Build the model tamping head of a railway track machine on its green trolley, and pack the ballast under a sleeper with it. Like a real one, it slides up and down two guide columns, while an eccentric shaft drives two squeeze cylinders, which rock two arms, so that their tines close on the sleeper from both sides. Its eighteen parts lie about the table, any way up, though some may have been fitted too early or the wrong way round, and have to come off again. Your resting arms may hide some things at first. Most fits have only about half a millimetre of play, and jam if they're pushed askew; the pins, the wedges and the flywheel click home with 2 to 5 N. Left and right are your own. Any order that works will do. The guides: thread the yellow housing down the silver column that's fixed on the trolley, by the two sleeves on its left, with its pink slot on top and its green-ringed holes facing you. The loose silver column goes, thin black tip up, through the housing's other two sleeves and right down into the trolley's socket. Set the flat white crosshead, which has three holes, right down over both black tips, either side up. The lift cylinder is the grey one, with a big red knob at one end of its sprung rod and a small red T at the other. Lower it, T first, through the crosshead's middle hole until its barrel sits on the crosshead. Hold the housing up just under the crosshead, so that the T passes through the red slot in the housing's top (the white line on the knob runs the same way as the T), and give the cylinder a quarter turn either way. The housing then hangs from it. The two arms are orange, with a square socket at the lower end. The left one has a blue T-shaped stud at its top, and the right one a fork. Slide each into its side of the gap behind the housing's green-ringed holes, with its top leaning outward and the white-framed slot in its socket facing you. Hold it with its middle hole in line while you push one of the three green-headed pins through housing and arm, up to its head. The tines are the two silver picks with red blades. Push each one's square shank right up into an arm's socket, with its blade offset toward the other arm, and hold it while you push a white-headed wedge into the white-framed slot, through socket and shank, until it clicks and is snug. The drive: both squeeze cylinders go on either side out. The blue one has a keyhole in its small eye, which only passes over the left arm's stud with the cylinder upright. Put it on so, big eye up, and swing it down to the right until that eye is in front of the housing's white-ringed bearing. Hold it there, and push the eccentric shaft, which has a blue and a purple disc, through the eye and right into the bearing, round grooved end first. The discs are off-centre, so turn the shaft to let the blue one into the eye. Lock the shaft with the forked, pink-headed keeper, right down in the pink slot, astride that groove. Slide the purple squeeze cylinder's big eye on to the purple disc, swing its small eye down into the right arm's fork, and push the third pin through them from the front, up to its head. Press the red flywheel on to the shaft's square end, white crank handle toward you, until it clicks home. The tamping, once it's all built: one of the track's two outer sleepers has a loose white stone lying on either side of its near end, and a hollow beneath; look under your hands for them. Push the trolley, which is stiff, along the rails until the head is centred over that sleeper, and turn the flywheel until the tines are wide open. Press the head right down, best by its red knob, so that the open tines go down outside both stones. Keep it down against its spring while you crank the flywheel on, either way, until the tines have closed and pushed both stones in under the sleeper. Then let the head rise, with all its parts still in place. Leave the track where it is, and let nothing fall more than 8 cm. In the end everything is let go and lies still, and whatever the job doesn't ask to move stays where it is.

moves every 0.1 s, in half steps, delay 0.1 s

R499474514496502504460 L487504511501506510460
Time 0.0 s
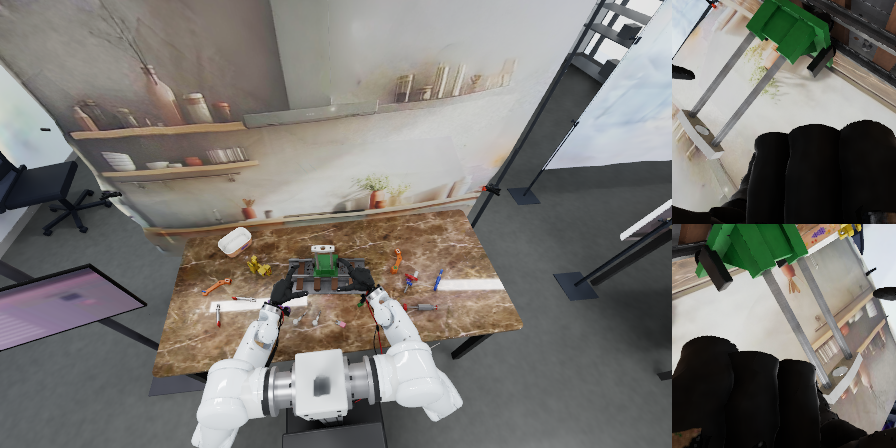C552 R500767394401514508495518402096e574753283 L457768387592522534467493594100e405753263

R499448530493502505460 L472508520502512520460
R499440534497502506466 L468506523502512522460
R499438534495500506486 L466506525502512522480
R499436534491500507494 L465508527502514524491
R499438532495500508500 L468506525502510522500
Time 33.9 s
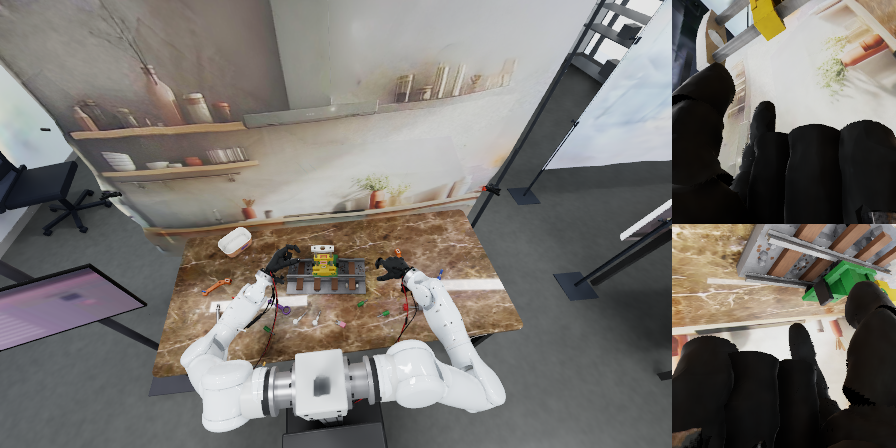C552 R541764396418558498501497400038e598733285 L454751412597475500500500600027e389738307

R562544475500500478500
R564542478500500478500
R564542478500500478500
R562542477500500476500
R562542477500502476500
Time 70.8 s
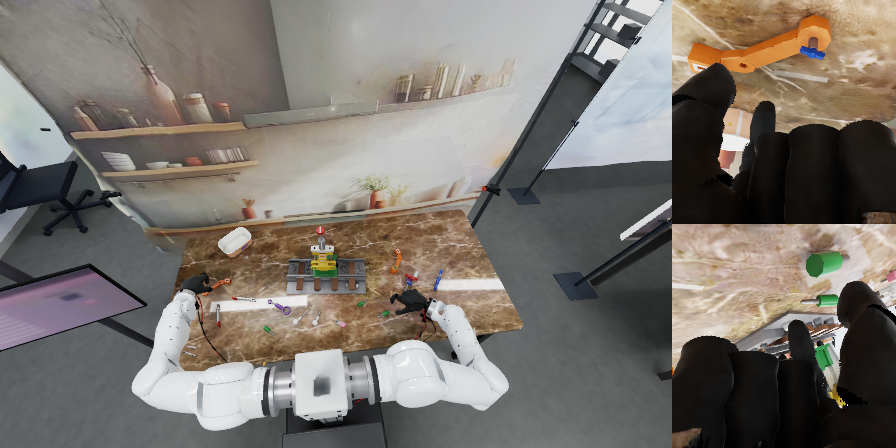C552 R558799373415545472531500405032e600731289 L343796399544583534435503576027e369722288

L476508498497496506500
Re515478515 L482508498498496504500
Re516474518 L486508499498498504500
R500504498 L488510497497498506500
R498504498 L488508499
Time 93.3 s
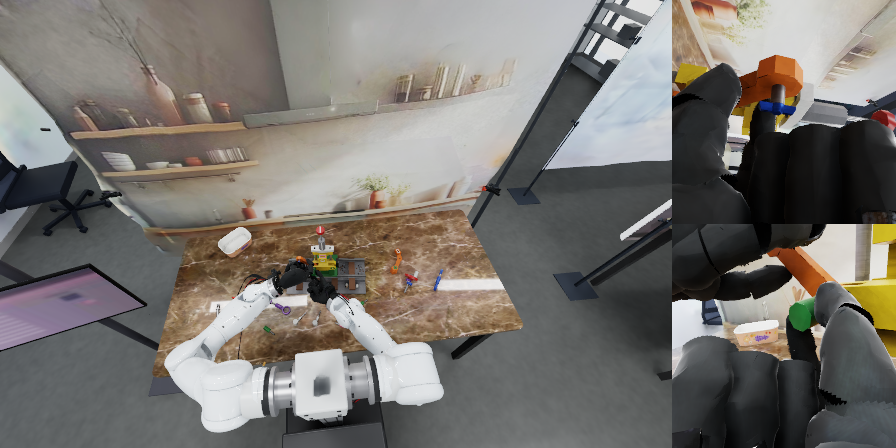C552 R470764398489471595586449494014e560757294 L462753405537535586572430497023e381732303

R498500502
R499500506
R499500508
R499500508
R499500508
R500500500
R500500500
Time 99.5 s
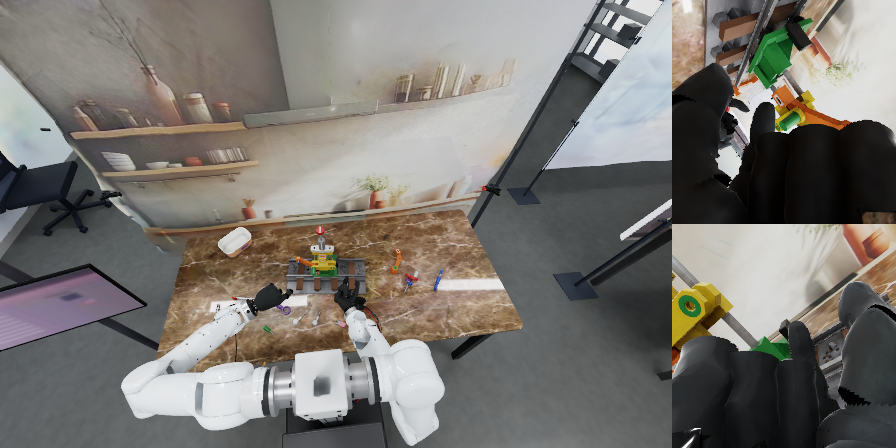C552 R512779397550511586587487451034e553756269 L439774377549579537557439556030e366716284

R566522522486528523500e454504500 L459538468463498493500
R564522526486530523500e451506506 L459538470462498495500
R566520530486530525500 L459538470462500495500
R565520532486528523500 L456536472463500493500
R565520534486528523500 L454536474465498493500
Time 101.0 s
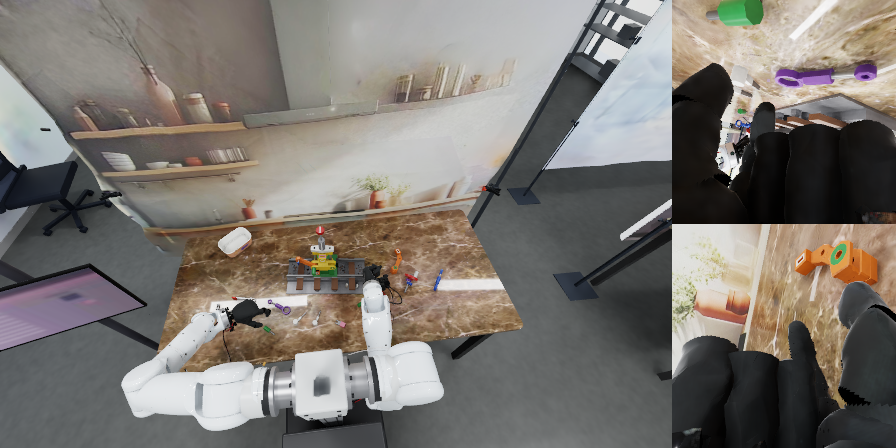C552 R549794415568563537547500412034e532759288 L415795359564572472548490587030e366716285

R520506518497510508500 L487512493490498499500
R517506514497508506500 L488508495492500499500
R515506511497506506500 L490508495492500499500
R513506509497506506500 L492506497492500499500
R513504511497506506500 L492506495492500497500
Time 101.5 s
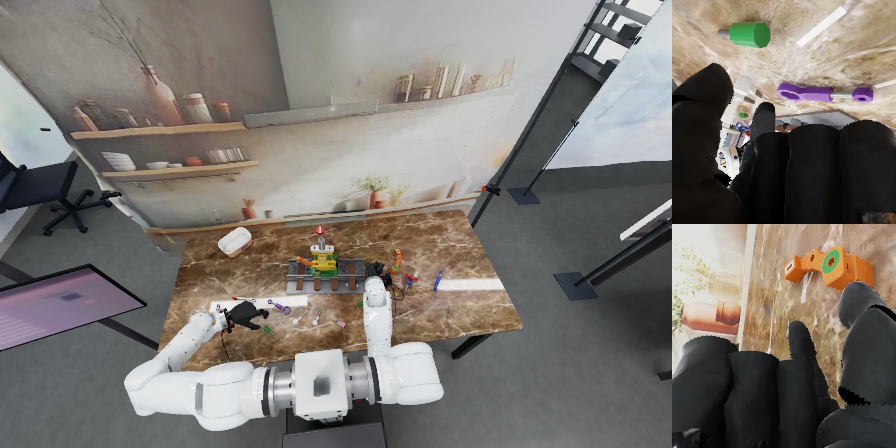C552 R553796418567568531542500409034e531759293 L413797357565568467548497588030e366717286

R511504511497506506500 L492506495494500497500
R511502509498506504500 L492506497
R506502505 L496502500e497492510
Le497490510
hold
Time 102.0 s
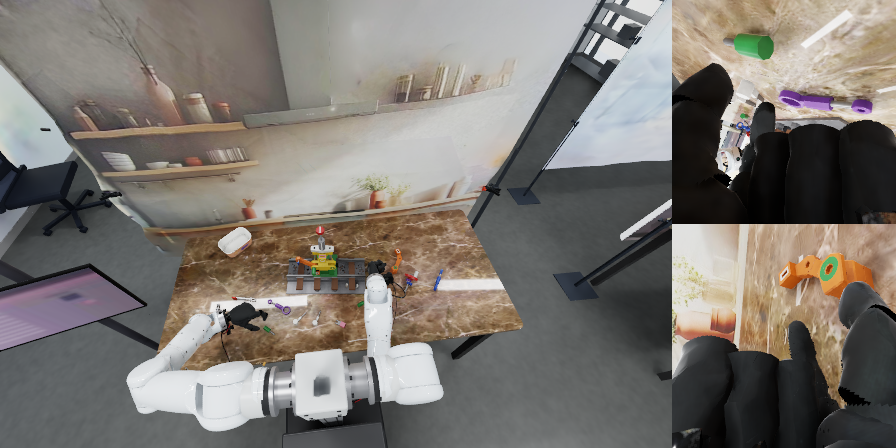C552 R555797420566570527538500408034e531758296 L412799356566566465548499588030e367717287

L496498502
hold
hold
hold
hold
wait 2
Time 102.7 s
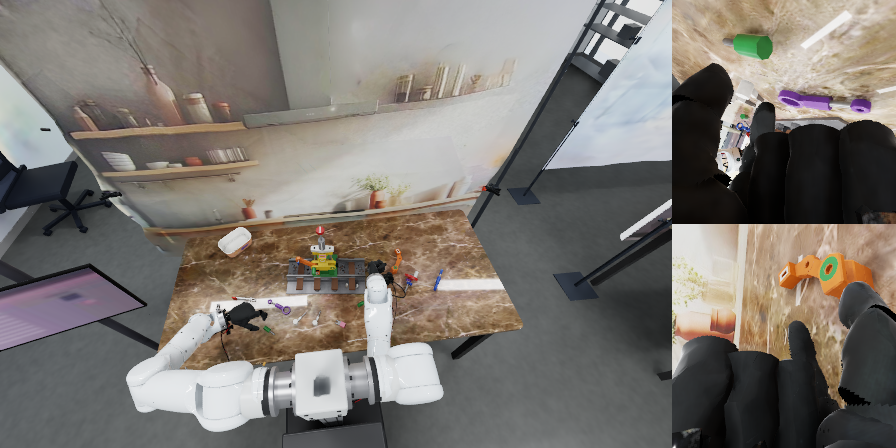C552 R555797420566570527538500407034e531758296 L411799356566566465548499588030e367717288

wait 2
R514512505 L510516497498504502500
R525522508 L517530491498506502500
R530522507 L521532492
R524518506 L517526493500504498500
R517514508 L513524493
R516512505e493498509 L513520493
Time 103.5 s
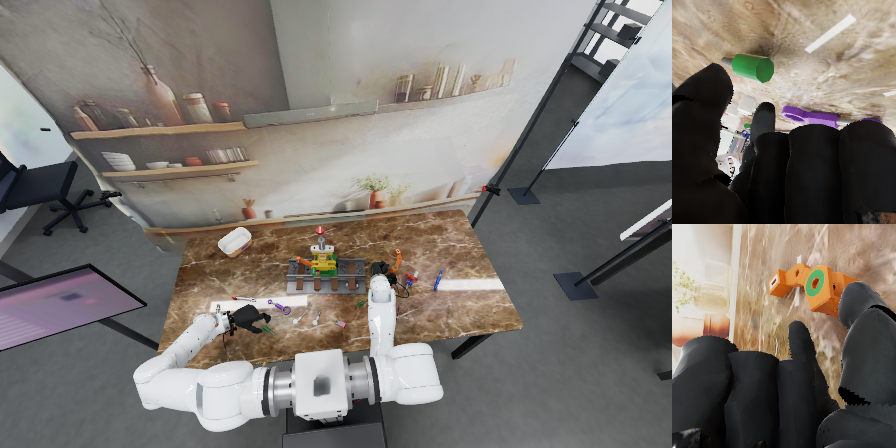C552 R560802421566570527538500407034e533758298 L414804355564567462551500586030e369720290

R514510505e489498509 L511518493498502500500e505502514
R508506503 L509514495e503496516
R510506503 L506510501
R508508505 L508510501
R512510505 L510514497
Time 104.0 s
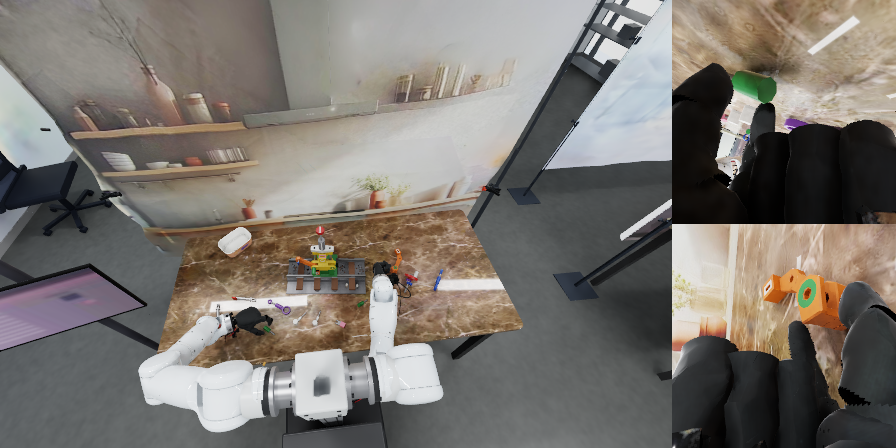C552 R562804422566571527538500407034e532758300 L416808354564566461552501585030e370721292

R508506505 L508512497
R506502503 L505508494
L504504496
L504502498
L504502498
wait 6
R500500500500500498464 L500500500500500500469
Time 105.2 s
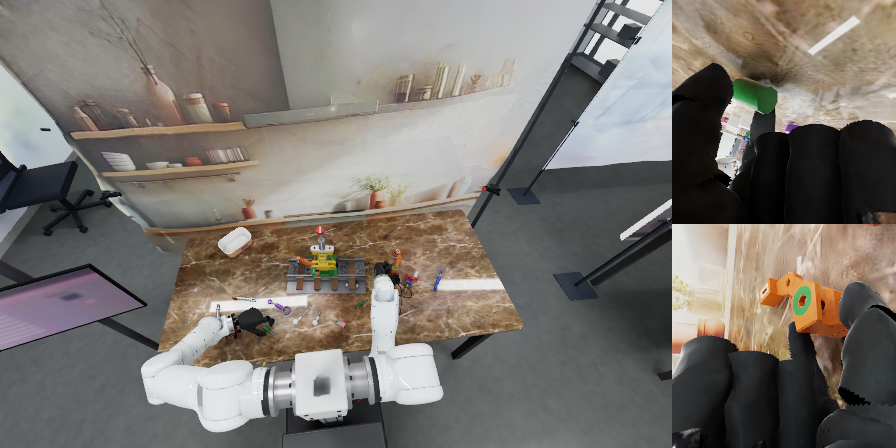C552 R563805423566570527538500407034e533758300 L417809353564566461552501585030e370722292

R500500500500500498464 L500500498500500500469
R500500500500500500486 L500502498500500500490
R498498500500500500487 L500502500500500500490
R498498500500500500487 L498500500500500500490
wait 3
R494464497501494494490 L506466503494498497490
R490426495501488488490 L514430505487496493490
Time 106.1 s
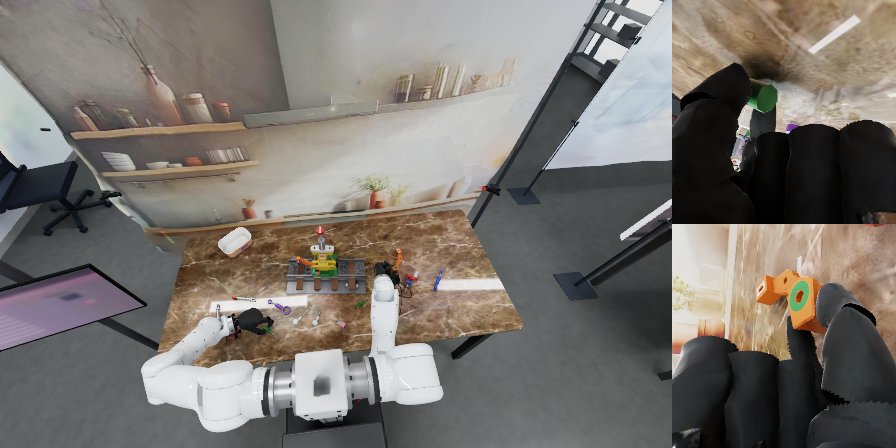C552 R563804423566570527538499408016e534758300 L417809353564565460552501586014e370722292

R485428493506480478490 L523432516479494486490
R479454490506474472490 L530456521473492484490
R475478484503470472490 L534476519470490481490
R475478486503470472490 L535482517470490481490
R477478486505472472490e531502467 L533484517470492481490
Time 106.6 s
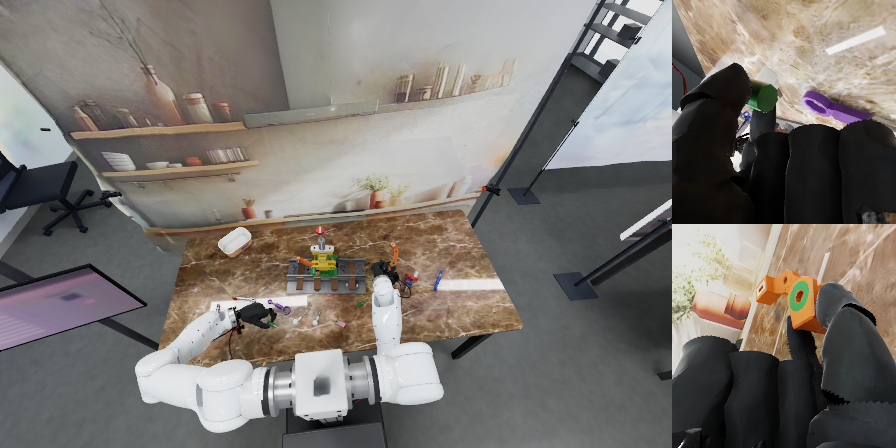C552 R559791421572555543555493417016e540760292 L424797356576545453545515588014e369719293

R473478486505472472490e531500469 L533484517470492481490
R475478486505472472490 L533484517469490483490
R475478486505472470490 L533484517467490483490
R475480486503472472490 L535484517468492481490
R473480486503470472490 L535484517470492481490
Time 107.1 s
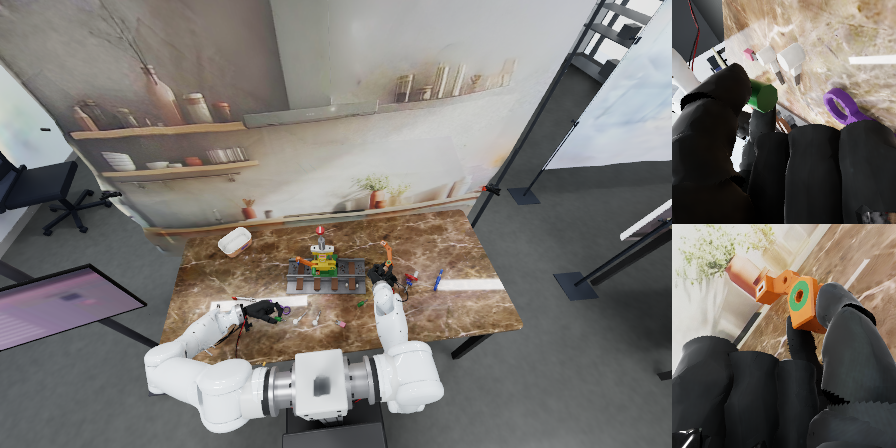C552 R553786418570535562570480432016e550759285 L432793360586517452541533585014e371720299

R475476486505470472490 L533486517469492483490
R475478486505472472490 L533484517469492483490
R475478486505472470490 L535484517470490481490
R475478486505470470490 L535484515470490481490e510518499
R475480486503470472490 L535484513468492481490e509520495
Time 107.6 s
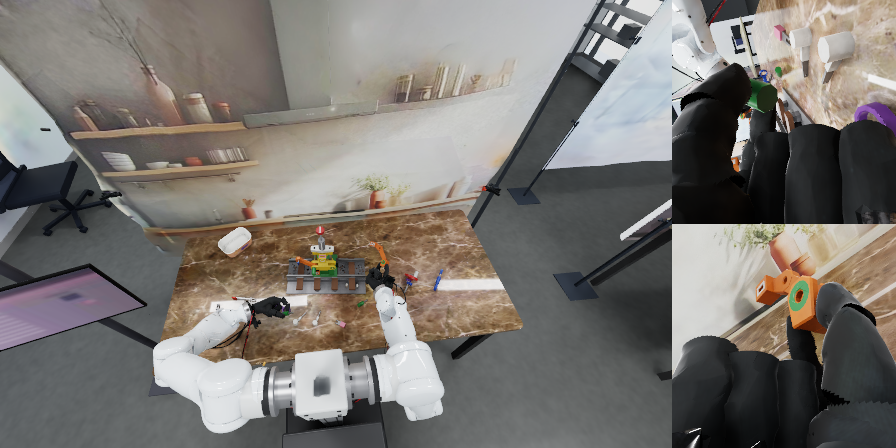C552 R547780415559516579578463449016e562757281 L440789365591489459541550577014e374722303

R475480486503472472490e539486493 L535480515468490479490
R475478486505472472490e537486495 L537482517470490481490
R475478486505472472490 L537482515470490481490
R477478486505472472490 L537480515470490481490
R475476488505472472490 L535482515468490479490
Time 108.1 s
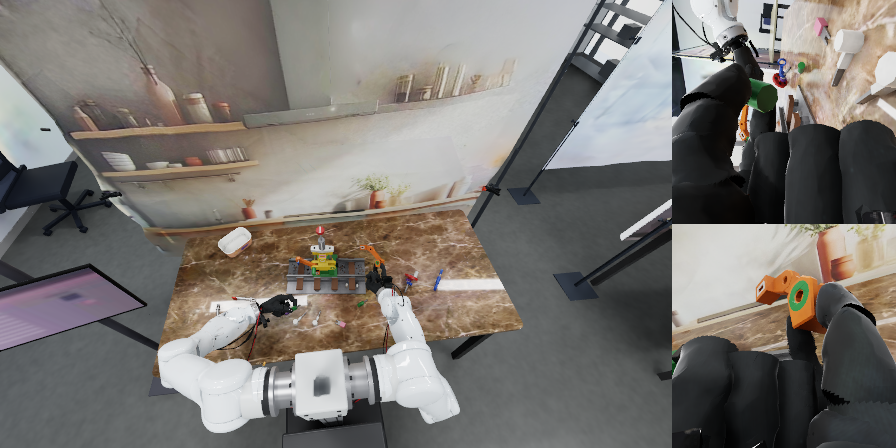C552 R541774411540500592577445467016e573753281 L449785369590464475543563564014e376726303

R475478488503472470490 L537482515468490479490
R475478486503472470490 L537482513468490481490
R475474488505472472490 L537480515470490481490
R477474488506470472490 L535480515470490479490
R477474488505470472490 L535480515468490479490
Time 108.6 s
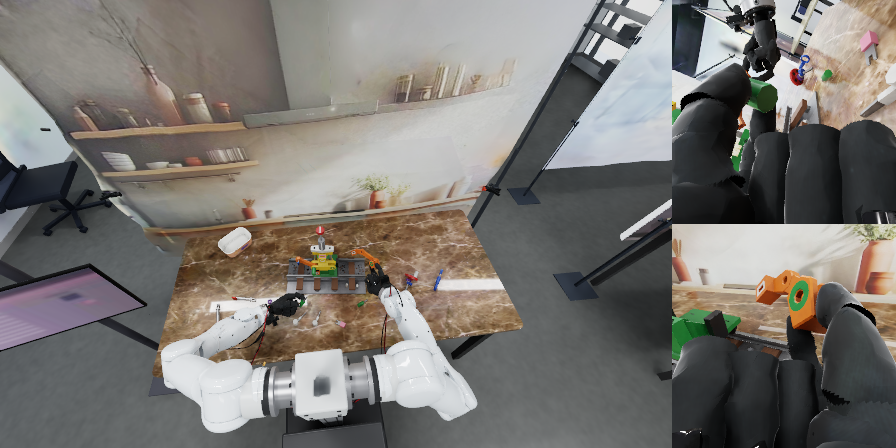C552 R536769408514491598567428483016e583747283 L457781373583444497550572548014e377728302

R477476490505472472490 L535482515468490481490
R475472490506472472490 L537480515470490481490e507516489
R475474488505472472490 L537480515470488479490e507518487
R475474488505472470490 L535480515468488479490
R475472490505472470490 L537480513468490481490
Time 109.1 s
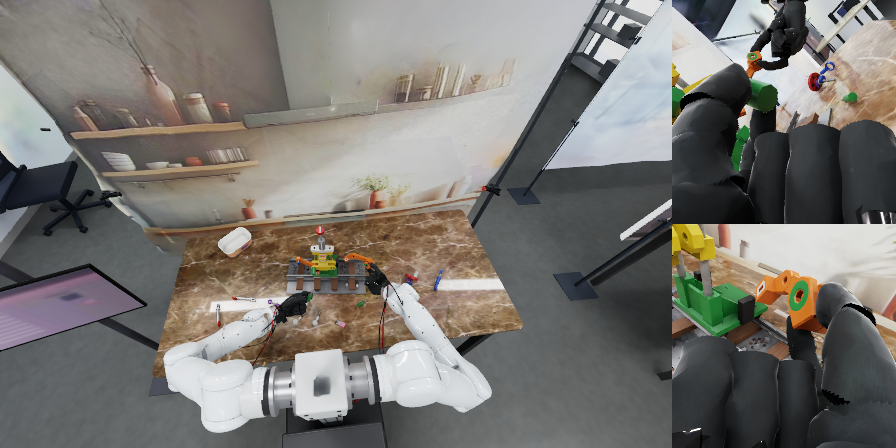C552 R530763405487487598550413495016e592740288 L465777377571434523558574532014e379731301

R477472490505472472490 L537478515470490479490
R477472490506472472490 L537478515470490479490
R477474490506472472490e513480529 L535480515468490481490
R475474490505472472490 L535478515468490479490
R477472492505472472490 L537478513470490479490
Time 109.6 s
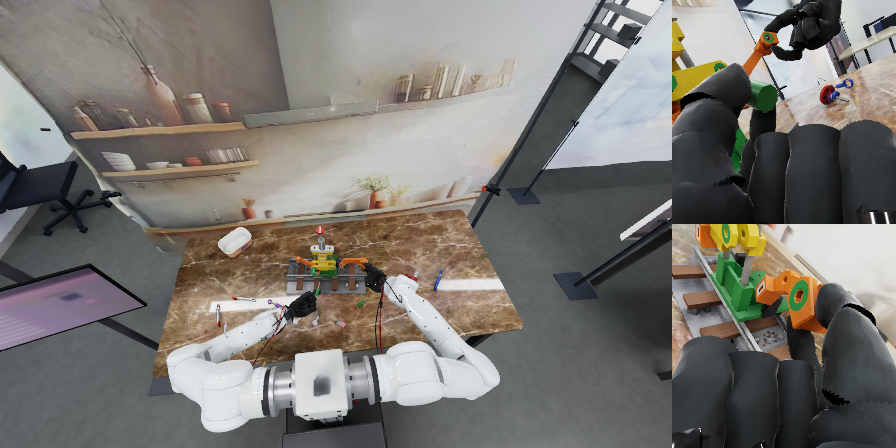C552 R524757402460490591527404502016e598733295 L474773381556434549569571517014e380733300

R477472492506472472490 L537480513470490481490
R477472490506472472490 L537478515470490481490
R475474490507472470490 L537478515470490479490e519522492
R477474492504474474490 L535478513472492479490e519524492
R481476492504478480490 L527482510475492484490
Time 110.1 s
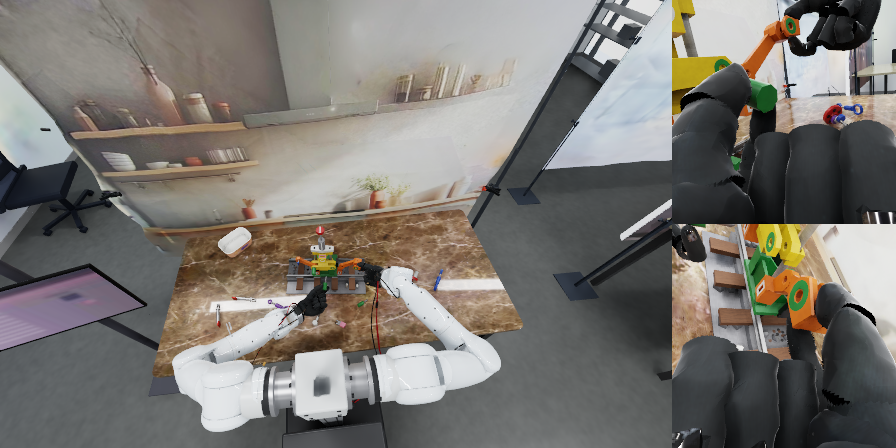C552 R518752399438500578502400502016e599729304 L482769385540443571579561505014e384737300

R486480495504484482490 L521484510481492488490
R492488497503492490490 L513490507491496493490
R494494499 L512492505493498493490
Re508486505 L509494507489496493490
Re510484505 L511490507487496493490
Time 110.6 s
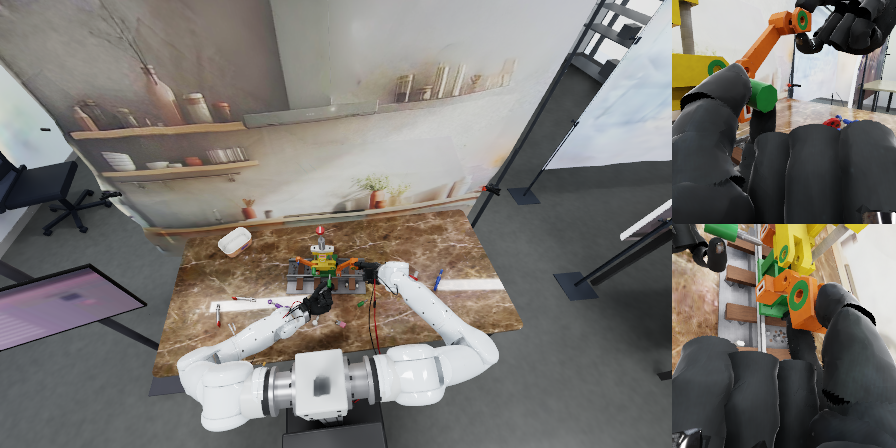C552 R515749397431505572493400500016e599727309 L486767387532450581584555501014e386739300

L513488507489496491490
L513488507489496491490
L510492505492496495490
L504494502
hold
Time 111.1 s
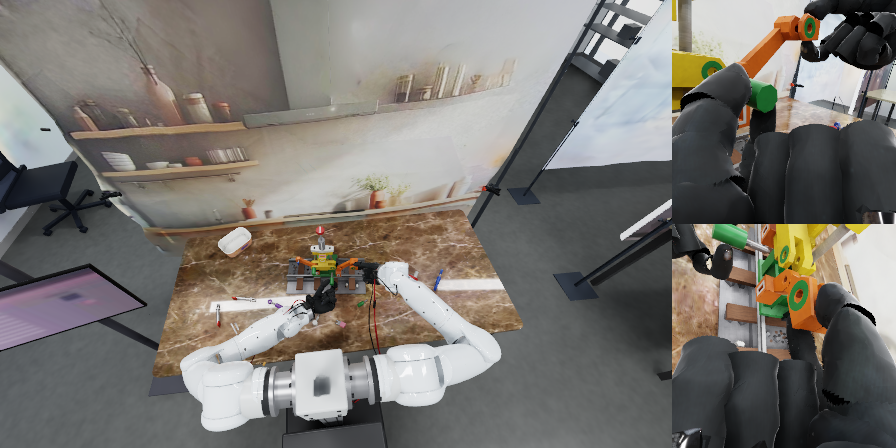C552 R515749397431505572492400499016e600725309 L489765388527456586586550499014e388741300

hold
hold
R497500506502498500490
R493500509506496499490
R491502511508494499490
R491502507
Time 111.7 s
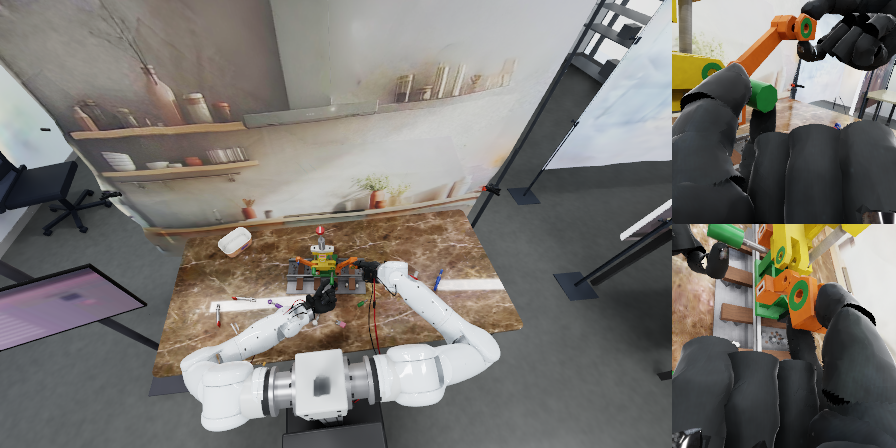C552 R514748399429503571492400496016e600726310 L489765388527456586586550499014e388741300

R498502504
Re504492504
Re506490503
hold
R496502500
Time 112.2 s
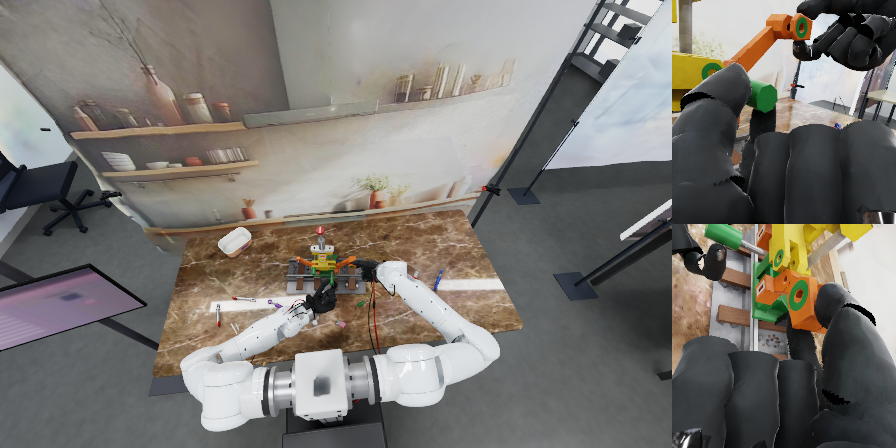C552 R514748399428502570492400495016e600725310 L489765388527456586586550499014e388741300

R490502501
R490500501
R488500501
R488500501
R488500501
